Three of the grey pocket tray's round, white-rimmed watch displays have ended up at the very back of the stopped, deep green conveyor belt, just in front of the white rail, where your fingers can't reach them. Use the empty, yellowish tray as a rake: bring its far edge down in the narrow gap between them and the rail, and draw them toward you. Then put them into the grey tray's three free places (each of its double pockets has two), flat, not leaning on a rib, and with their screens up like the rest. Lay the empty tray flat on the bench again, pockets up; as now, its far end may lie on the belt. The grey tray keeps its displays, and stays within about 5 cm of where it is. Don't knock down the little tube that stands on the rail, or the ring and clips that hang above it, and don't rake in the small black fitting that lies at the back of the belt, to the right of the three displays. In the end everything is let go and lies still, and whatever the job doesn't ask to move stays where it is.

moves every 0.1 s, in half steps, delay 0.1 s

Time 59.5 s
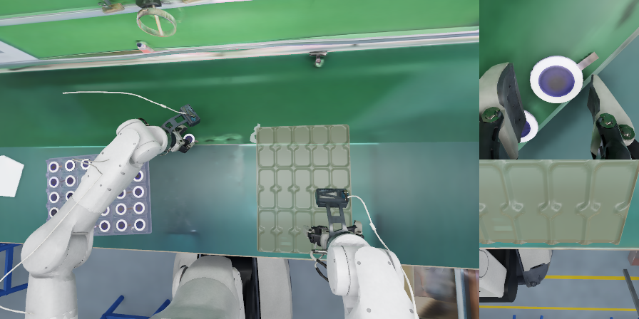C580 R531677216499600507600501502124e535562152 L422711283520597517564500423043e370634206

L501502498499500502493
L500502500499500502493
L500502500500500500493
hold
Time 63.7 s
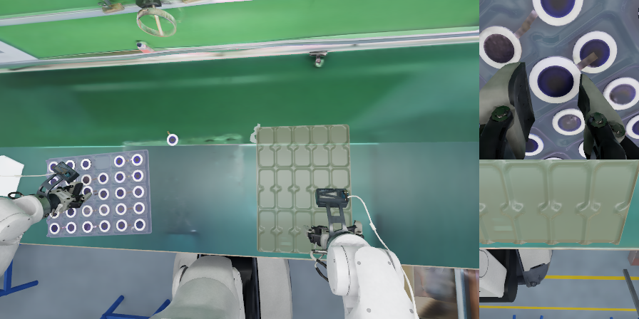C580 R531677216499600507600501502124e535562152 L331699235512597522586501449035e314616147

L480502491
L483504494
L481506493
L485504495
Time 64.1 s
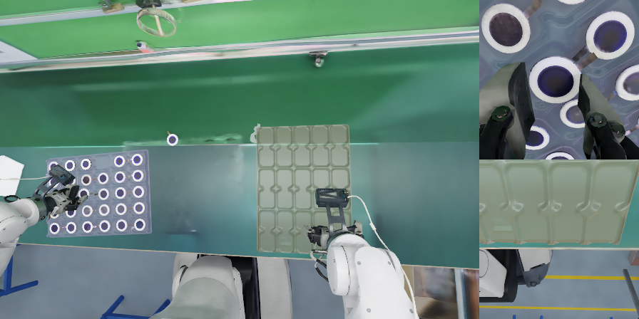C580 R531677216499600507600501502124e535562152 L327700233512597522586501449035e314615145

L487504495
L487504495
L487504495
L489502496
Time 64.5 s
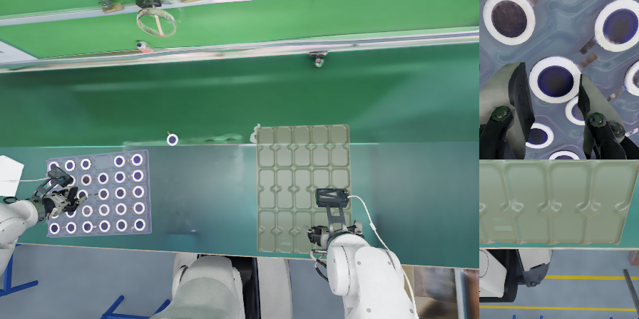C580 R531677216499600507600501502124e535562152 L325702232512597522586501449035e314615144

L494500500
hold
hold
hold
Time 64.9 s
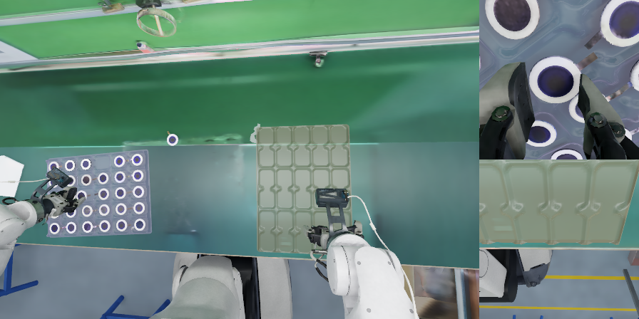C580 R531677216499600507600501502124e535562152 L324702231512597522586501450035e314615144

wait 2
L501504503
L501510503
L502514501
L503516499
L500516500
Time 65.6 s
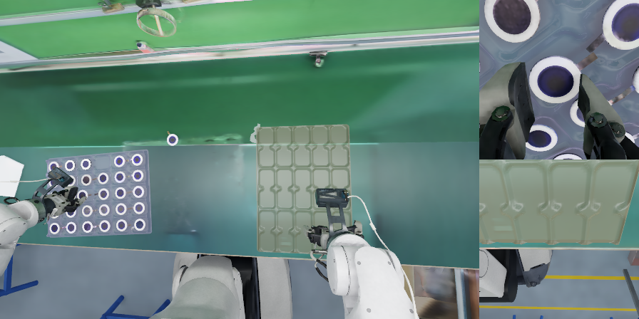C580 R531677216499600507600501502124e535562152 L324704232512597522586501449035e314615144

L500516500
L500510500
L502504501
L502502501500500500519
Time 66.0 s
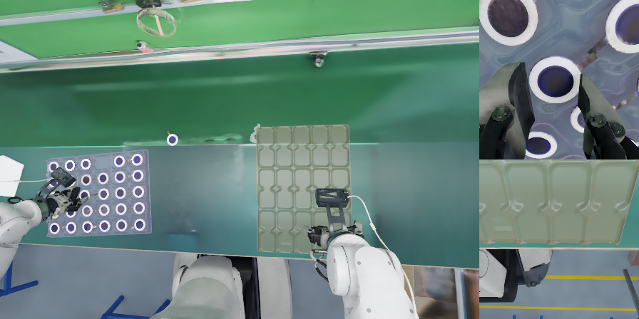C580 R531677216499600507600501502124e535562152 L324706232512597522586501449035e314616145

L502502501500500500519
L502502501500498500514
hold
hold
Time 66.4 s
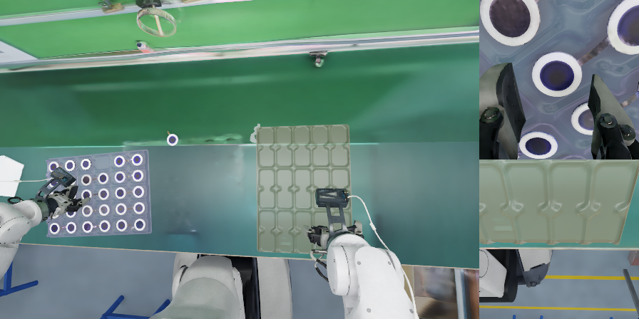C580 R531677216499600507600501502124e535562152 L323706232512597523587501450052e314616145

hold
L508478503500500500506
L511458506500500500506
L526446524503500499508
L535448532503498499505
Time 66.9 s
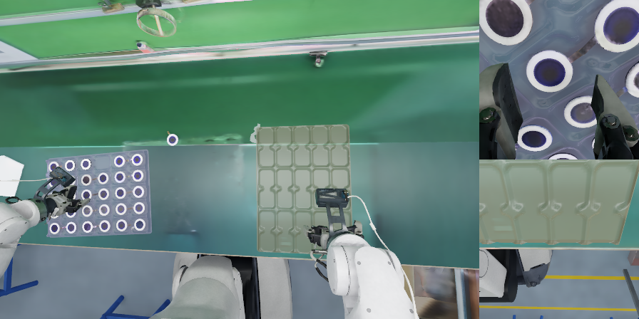C580 R531677216499600507600501502124e535562152 L326702232512597521587500450058e314615145

L552468538503498499500
L557484542504496501500
L563494539
L563496539500498500500
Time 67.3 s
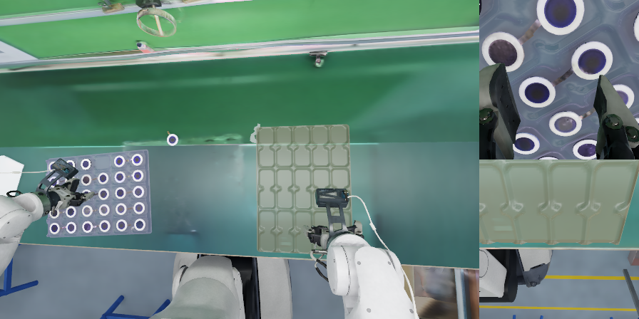C580 R531677216499600507600501502124e535562152 L335697239511597522588501453061e315616150

L562496541
L562496541503496499500
L559496542
L560496540500496500500
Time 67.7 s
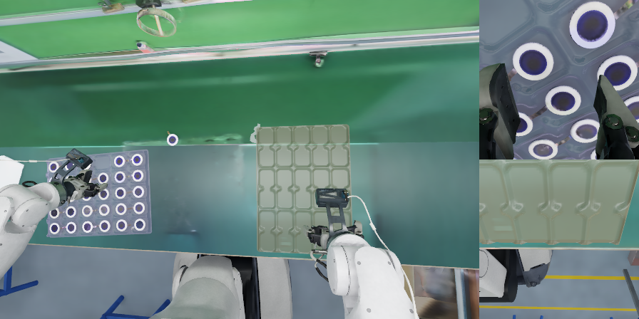C580 R531677216499600507600501502124e535562152 L347697246511597523589501455061e317619159

L560496540
L560496540503496499500
L558496540e522524546
L558496540500496500500e526524547
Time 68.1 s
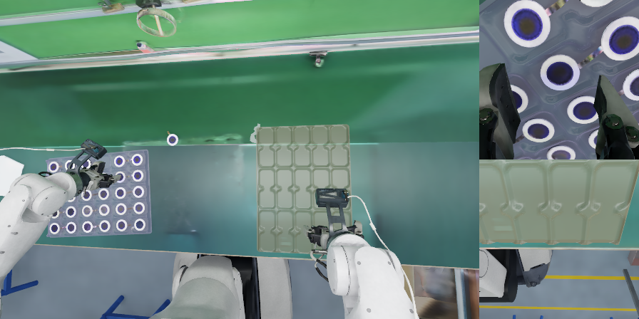C580 R531677216499600507600501502124e535562152 L359697254510597523590501457061e321622169

L560498540
L560498540500496500500
L557496542
L557496542503496499500
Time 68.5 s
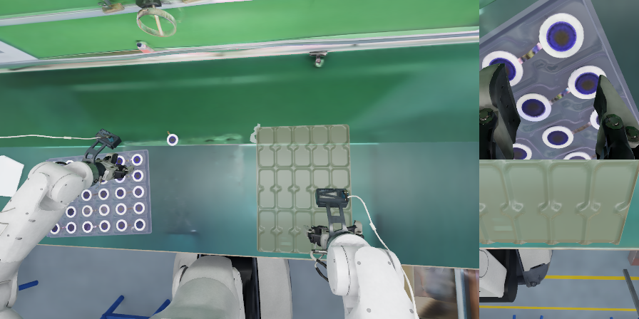C580 R531677216499600507600501502124e535562152 L371697261510597523591500459061e327626178

L557496542
L558498540502496501500
L558498540502494501500
L558498540
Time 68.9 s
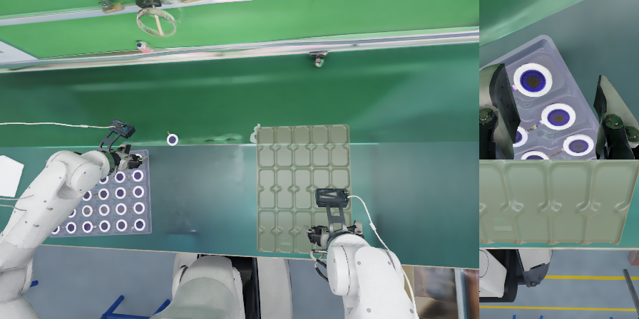C580 R531677216499600507600501502124e535562152 L383697269509597524592500462061e335628188

L556498539500496500500
L556498539
L534498525
L526500522500496500500
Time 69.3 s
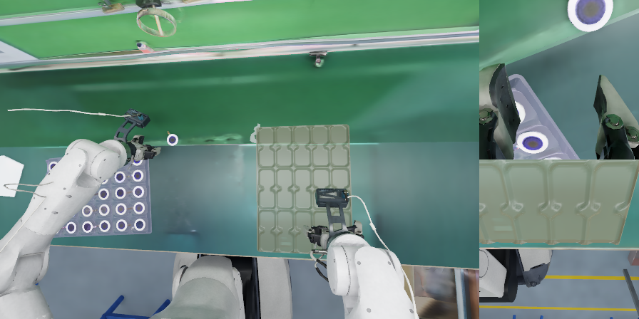C580 R531677216499600507600501502124e535562152 L395697276509597524593500463061e344629196

L526504524e532490522
L534504523e536490523
L517502517
L512502513
